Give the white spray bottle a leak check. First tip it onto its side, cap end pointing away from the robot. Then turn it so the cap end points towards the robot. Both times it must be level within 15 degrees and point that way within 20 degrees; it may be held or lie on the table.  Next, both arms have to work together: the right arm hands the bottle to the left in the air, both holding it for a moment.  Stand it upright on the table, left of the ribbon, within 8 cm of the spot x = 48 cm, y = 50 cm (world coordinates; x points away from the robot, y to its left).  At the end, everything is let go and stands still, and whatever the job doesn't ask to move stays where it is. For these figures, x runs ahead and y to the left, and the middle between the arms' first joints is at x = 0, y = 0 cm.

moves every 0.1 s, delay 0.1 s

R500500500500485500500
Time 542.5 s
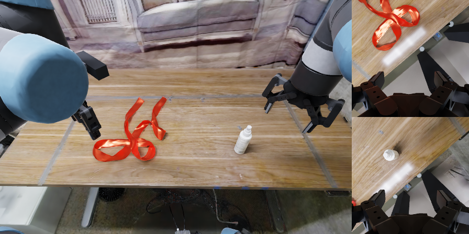C548 R568591323499600501571502429085 L443594323498600497573499432085

R500500500500469500500
R500500500501449499500
R500501500501441499500
R500501499501435499500
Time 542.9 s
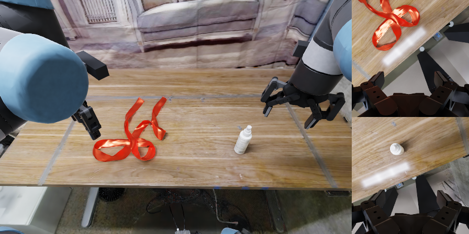C548 R568591323499600502594501466085 L443594324498600497573499432085

R500501499500435499500
R499501499500436499500
R499502499500436499500
R499502499500436500500
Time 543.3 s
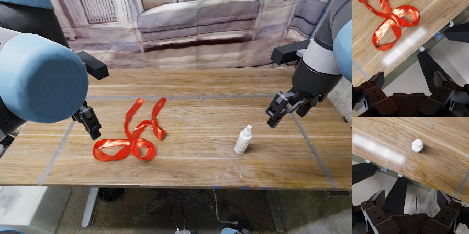C548 R568591323499600502589500546085 L443594324498600497573499432085

R500502499500435500500
R500501499500443499500
R500501499500452499500
R500501499500474500500
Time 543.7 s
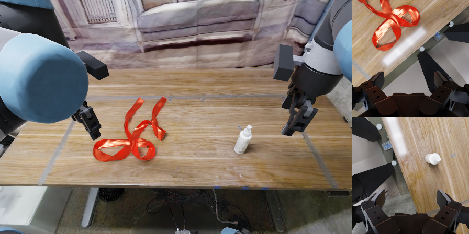C548 R568591323499600502538499593085 L443594324498600497573499432085

R499501499499489500500
hold
hold
hold
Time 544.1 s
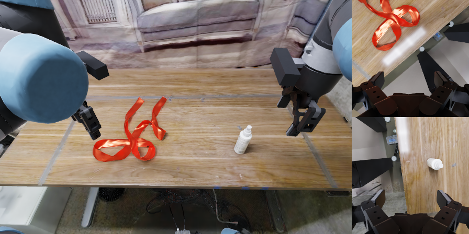C548 R568591323499600501515499599085 L443594324498600497573499432085

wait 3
R501504502499499501500
R502510508497497504500
R505520517495493509500
R508530526493490514500
R511540533492488518500
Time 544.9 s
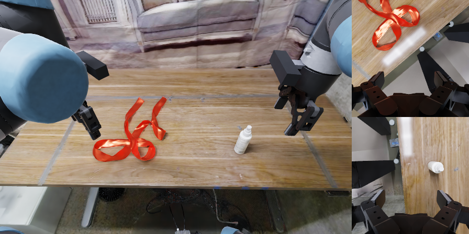C548 R568594326494600498512503599085 L443594324498600497573499432085

R513548537492488522500
R515555538493488525500
R517560536495488527500
R517563534497490528500
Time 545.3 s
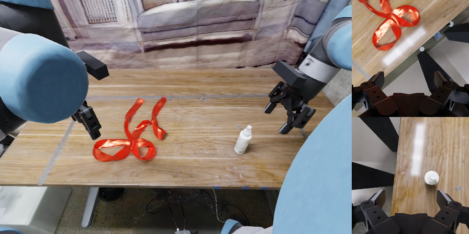C548 R574614340466593485492513599085 L443594324498600497573499432085

R517563531499492528500
R516561527501495527500
R515557521503496524500
R512549516504498520500
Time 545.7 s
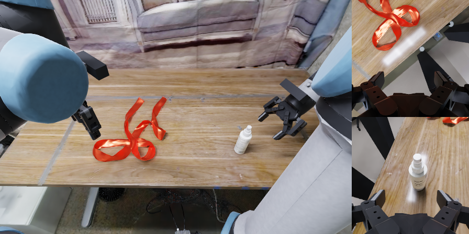C548 R580636350438576480478508597085 L443594324498600497573499432085

R509538511503499515500
R505524507502500509500
R503511503501500504500
R501503501
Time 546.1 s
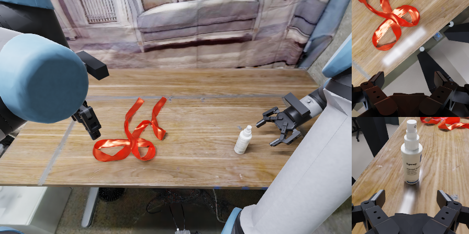C548 R583649354426564481476500597085 L443594324498600497573499432085

hold
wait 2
R496502499499503504500
R490503497499505509500
R486504495498507516500
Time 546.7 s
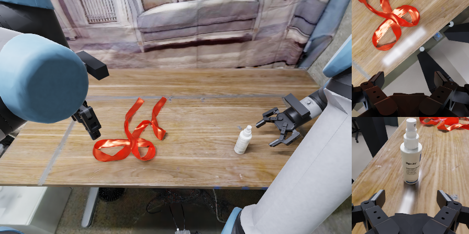C548 R582650354423562483478500598085 L443594324498600497573499432085

R485504494498508519500
R485504494497509521500
R485503495497510520500
R485503495497510521500
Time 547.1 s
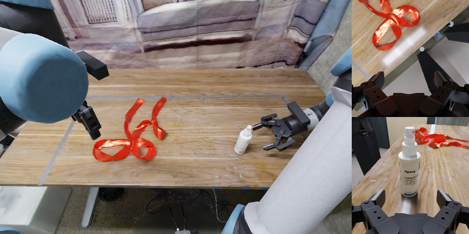C548 R577651352410542490489498599085 L443594324498600497573499432085

R485503495497510521500
R485503496498508518500
R485503496498506514500
R484504496499503508500
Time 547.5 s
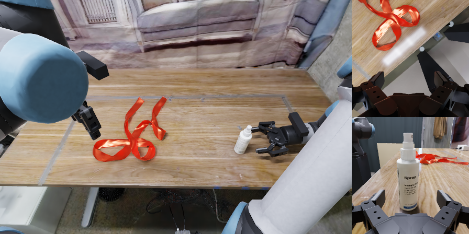C548 R572652351402520500500499600085 L443594324498600497573499432085

R484504496499502504500
R484504497500500500481
R484503498500500500481
R488502499500500500460
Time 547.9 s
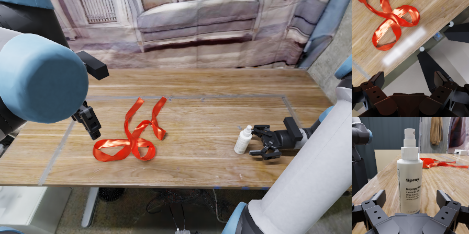C548 R566653350401514503503500600077 L443594324498600497573499432085

R491500499500500500460
R496500499500500500460
R497499500500500500460
R499499500500500500461
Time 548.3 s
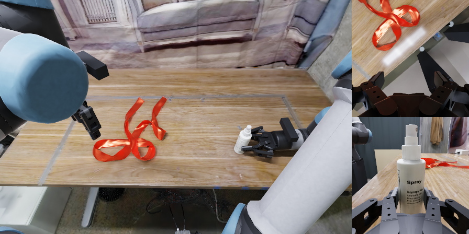C548 R563654350401514503503500600039 L443594324498600497573499432085

R499499500500500500461
R499497499500500500461
R499495500
R499490500493501500490
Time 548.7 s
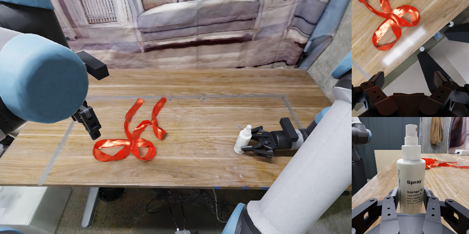C548 R563653350401513503503500600039 L443594324498600497573499432085

R500486500486501500490
R500483500480502499490
R500483500478503499490
R500483500477503499490
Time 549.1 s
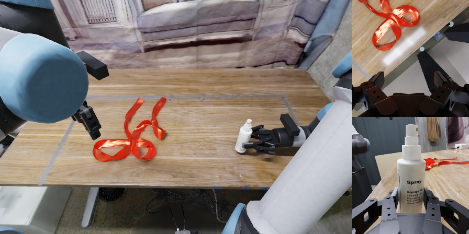C548 R563649350401513502504514599039 L443594324498600497573499432085

R499483500477503500490
R500483500478503500490
R500483500477503500490
R500483500477503500490
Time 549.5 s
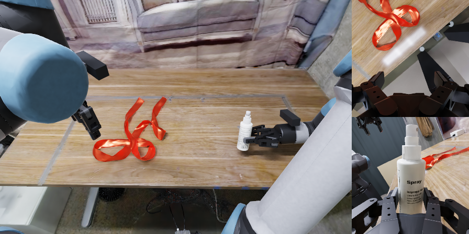C548 R563643349401514502508546589039 L443594324498600497573499432085

R500483500477503500490
R500489500465505500490
R500494501453507499490
R501499501445508499490
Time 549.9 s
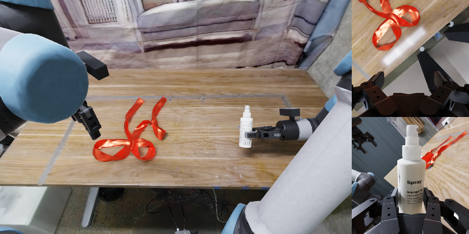C548 R563638349401513502512575565039 L443594324498600497573499432085

R501499501446508500490
R500499500457506500490
R500499500468504500490
R500500500485502500490
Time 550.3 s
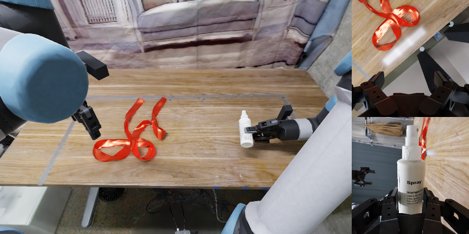C548 R563638350401514503514599507039 L443594324498600497573499432085

R500500500494501500490
hold
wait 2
R486500503
R452501507499500499490
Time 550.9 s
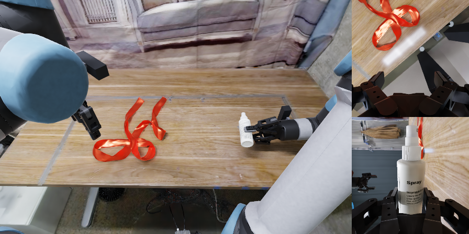C548 R562638350401514503514599498039 L443594324498600497573499432085

R411502509
R386500503
R391498494
R422497490501500501490
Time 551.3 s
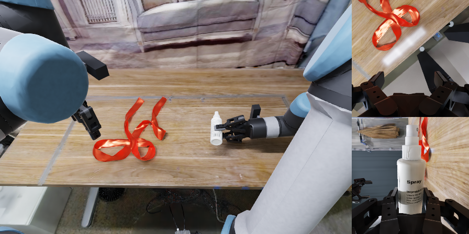C548 R532639352401515503515599497039 L443594324498600497573499432085

R464498494
R491499499
hold
hold
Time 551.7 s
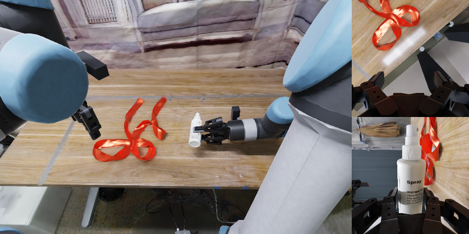C548 R517638351401514503514599498039 L443594324498600497573499432085

hold
R500499500509498500490
R500499500518497500490
R500499500538494500490
R499500500552493500490
R500500500563491500490
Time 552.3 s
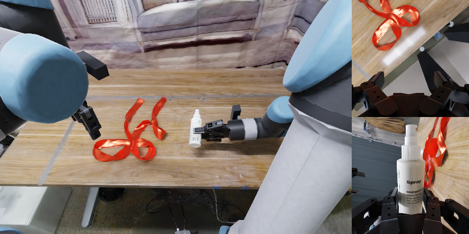C548 R517638351401514502514595529039 L443594324498600497573499432085

R500500500563491500490
R500500500563491500490
R500500500563491500490
R500500500564491500490
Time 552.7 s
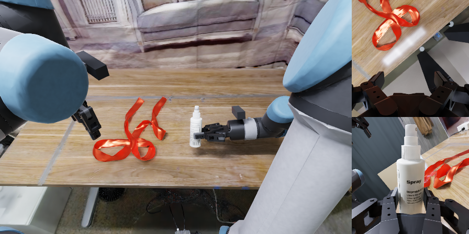C548 R517638351401514502508544589039 L443594324498600497573499432085

R500500500564491500490
R499500500564491500490
R499500500564491500490
R500500500564491500490
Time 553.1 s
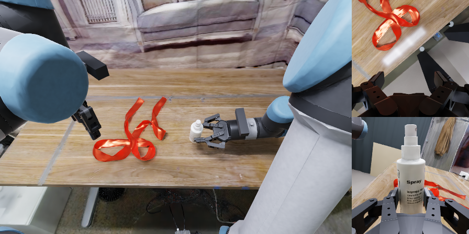C548 R517638351401514502497465593039 L443594324498600497573499432085

R500500500564491500490
R500500500562491500490
R500500499562491500490
R500500499548493500490
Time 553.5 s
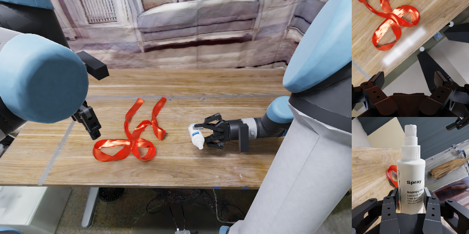C548 R517638351401514502488408538039 L443594324498600497573499432085

R500500500534495500490
R500500500515498500490
R500500500506499500490
hold
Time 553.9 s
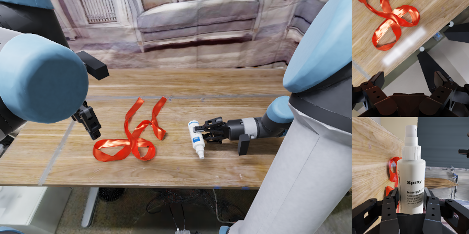C548 R517638351401514502486401499039 L443594324498600497573499432085

hold
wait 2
L504501502500501499500
L515506509499505495500
L531512519499511490500
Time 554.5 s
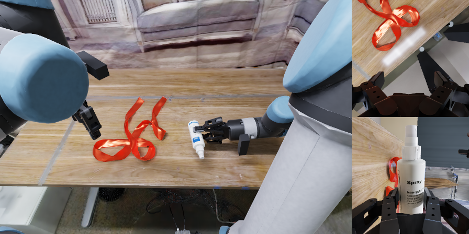C548 R517638351401514502486401499039 L444594324499600497572498431085

L547518528499518485500
L559522534501522482500
L568526538502526478500
L573528539504529476500
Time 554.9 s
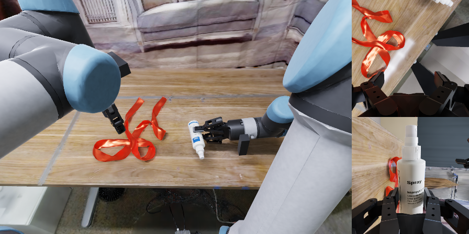C548 R517638351401514502486401499039 L461600334517598494554486417085

L574528537506531474500
L572528534508530473500
L567526529510529473500
L560524523511527475500
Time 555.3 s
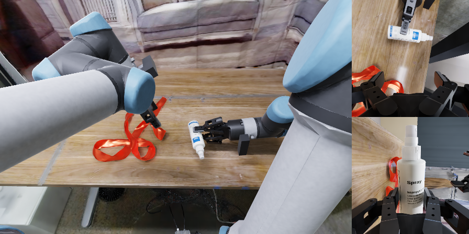C548 R517638351401514502486401499039 L488610346546588489513481403085

L550521517512524477500
L540518512510520481500
L529513508509515485500
L517508505506509491500
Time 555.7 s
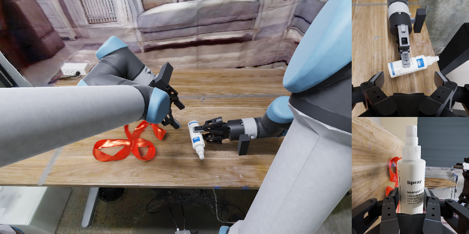C548 R517638351401514502486401499039 L506618352565574483481495402085

L508503502503504496500
L502501501
hold
hold
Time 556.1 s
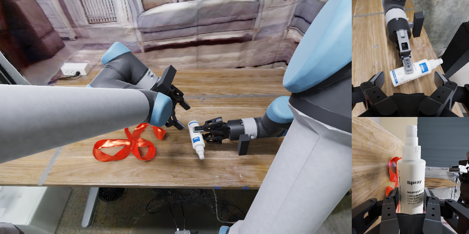C548 R517638351401514502486401499039 L509619353568571482475500403085

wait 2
R500500500482503500490
R500500500464505500490
R500500500445508500490
R500500500440509500490
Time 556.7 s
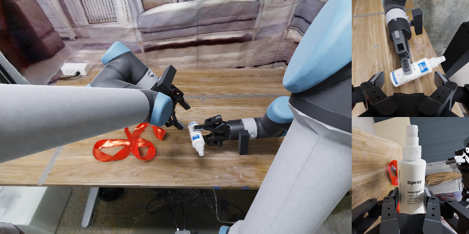C548 R517638351401514502487405528039 L509619353568571482475500403085

R500500500437510500490
R500500500437509500490
R497496501452507500490
R494492502467505500490
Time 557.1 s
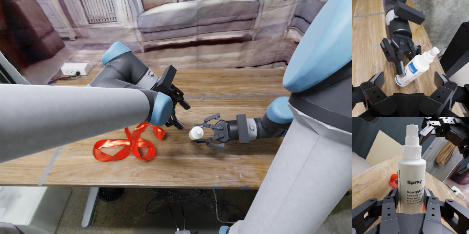C548 R517638351401514502494445583039 L509619353568571482475500403085

R491489502478504500490
R490489502478503500490
R490489502477503500490
R490489502478503500490
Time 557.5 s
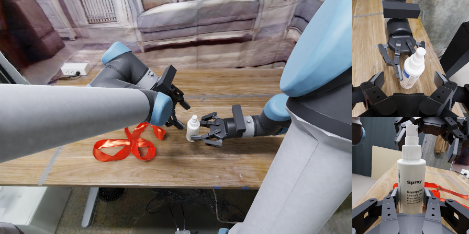C548 R514635351401514502500484599039 L509619353568571482475500403085

R491489502486503500490
R491488502495501500490
R491488502
R490488502
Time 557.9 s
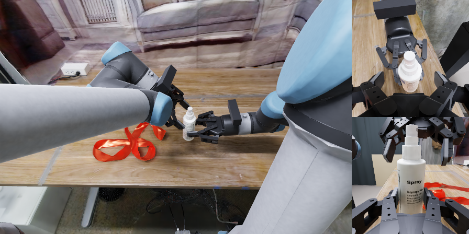C548 R511632352401514502502500600039 L509619353568571482475500403085

R492490502
R493491502
R496494502
R498496502
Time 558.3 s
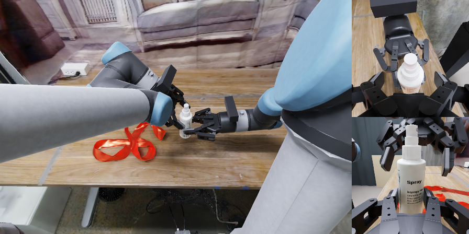C548 R508628352401514502502500600039 L509619353568571482475500403085

R500498501
R500498501
hold
hold
hold
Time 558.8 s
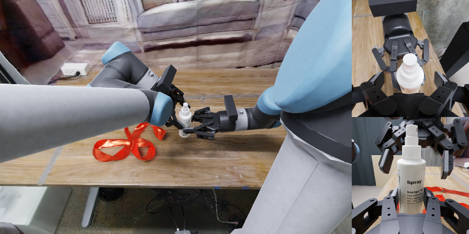C548 R507628353401514502502500600039 L509619353568571482475500403085

hold
L500500499500500500460
L499500498500500500460
L499500498500500500460
L499499499500500500471
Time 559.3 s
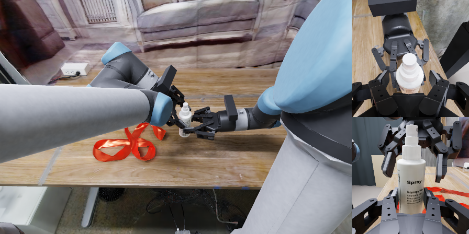C548 R507628353401514502502500600039 L509619353568571482475500403069

L500499499500499500485
hold
L499500500500500500460
L499499500500500500460
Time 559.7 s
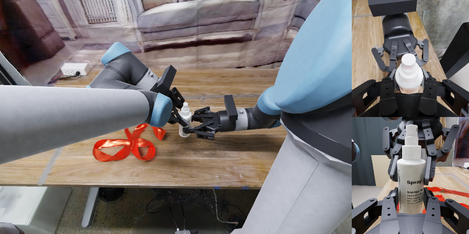C548 R507628353401514502502500600039 L509619353568571483475500403040

L499499500500500500461
hold
hold
hold
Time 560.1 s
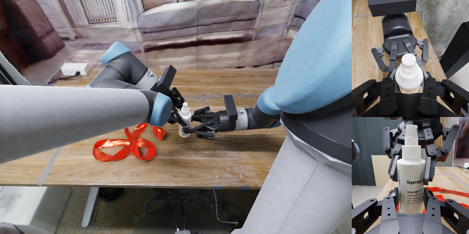C548 R507628353401514502502500600039 L509619353568571482475500403039

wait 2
R501500500500500500540
R502500500500500500540
R502500500500500500540
R501501500500500500539
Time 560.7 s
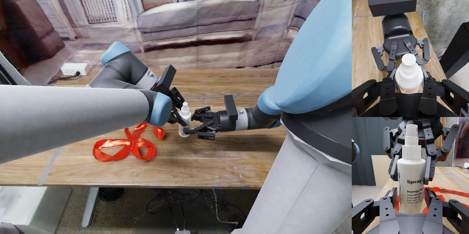C548 R508627353401514502502500600052 L509619353568571483475500403039

R500501500500500500527
R501500500500500500515
hold
hold
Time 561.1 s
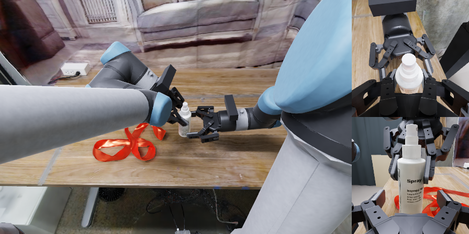C548 R508627353401514502502500600085 L509619353568571483475500403039

hold
hold
L495502503500499500490
L479504513500494500490
L454508527500488500490
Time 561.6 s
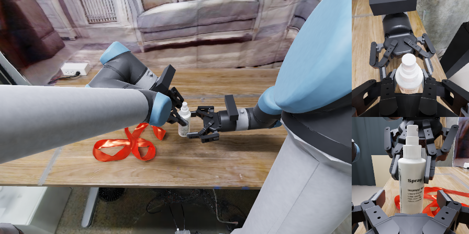C548 R508627353401514502502500600085 L508619354568571483476500403039

L428513538499482500490
L405517542499478500490
L386519540500474500490
L371520533500471500490
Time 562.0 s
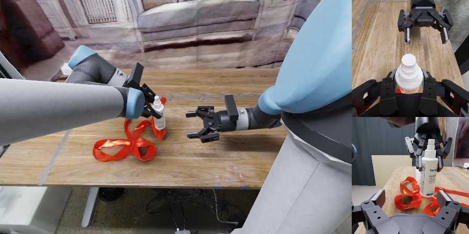C548 R508627353401514502502500600085 L481623367570571499499500400039

L361522521500469500490
L357523508500469499490
L359523494500470500490
L369521482499472500490
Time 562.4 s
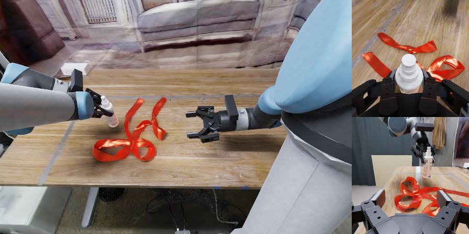C548 R508627353401514502502500600085 L437629376567571524533501406039

L385519473499474500490
L405517470500478499490
L429514472500483499490
L457509481500490500490
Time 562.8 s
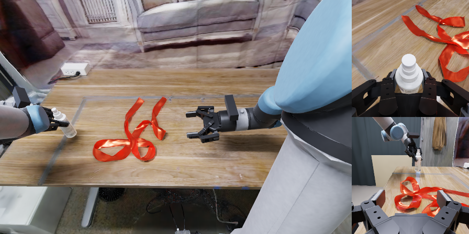C548 R508627353401514502502500600085 L389636367554571546565500424039

L482505491499496500490
L496503498
L500502500
hold
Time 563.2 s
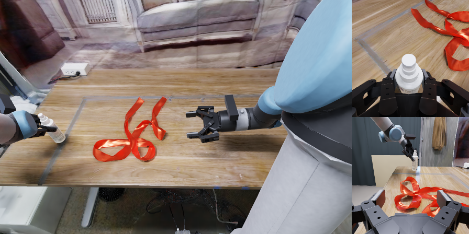C548 R508627353401514502502500600085 L381637364551571549569500428039

hold
hold
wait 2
L500504501
L500508501
